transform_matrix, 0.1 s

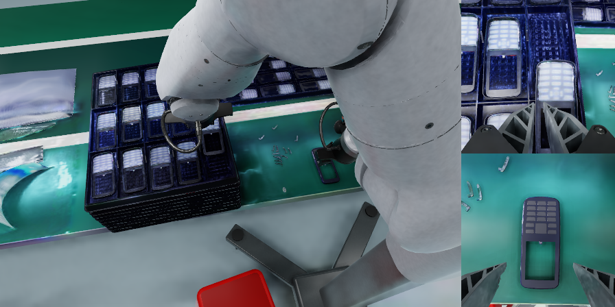R 264 96 57, 26 -1 -97, 0 -100 1, 65. L 332 436 204, 41 0 -91, -1 -100 0, 9. Camera -125 440 762, 55 -9 -83, -17 -99 -1
right matrix: 0.966 0.000 0.258 0.264 0.002 -1.000 -0.006 0.096 0.257 0.007 -0.966 0.057; gripper: 0.065
left matrix: 0.911 -0.012 0.412 0.332 -0.010 -1.000 -0.005 0.436 0.412 0.000 -0.911 0.204; gripper: 0.009

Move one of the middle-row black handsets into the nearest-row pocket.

right matrix: 0.966 0.000 0.258 0.264 0.002 -1.000 -0.006 0.096 0.258 0.007 -0.966 0.057; gripper: 0.066
left matrix: 0.910 -0.010 0.414 0.334 -0.009 -1.000 -0.003 0.437 0.414 -0.001 -0.910 0.203; gripper: 0.008
